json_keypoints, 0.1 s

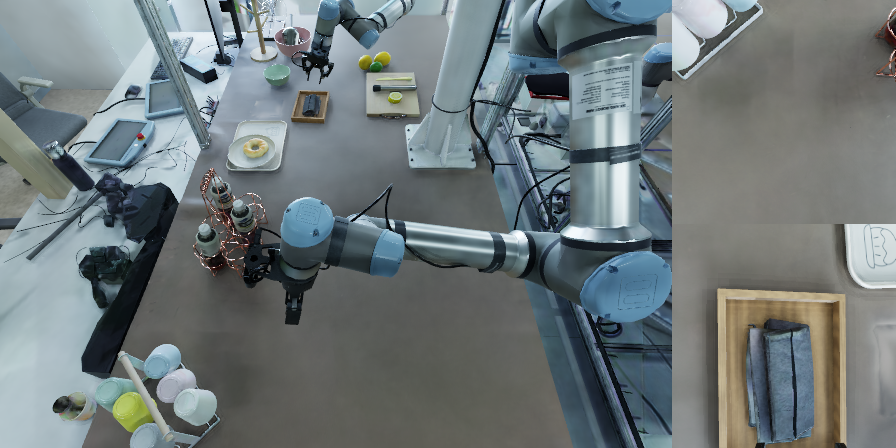R 528 -290 133, 25 -2 -97, 96 -7 25, 50. L 480 808 287, 21 0 -98, 3 -100 1, 87. Camera 351 1114 1009, 5 -58 -82, -100 -4 -3
{"right": {"points": [497.9, -287.8, 248.5, 494.8, -287.8, 123.6, 562.0, -292.5, 141.4]}, "left": {"points": [455.3, 808.6, 404.6, 481.9, 754.4, 287.8, 478.2, 861.8, 286.6]}}

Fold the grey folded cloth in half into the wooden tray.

{"right": {"points": [496.8, -293.7, 262.8, 493.8, -293.7, 137.9, 560.9, -298.6, 155.6]}}
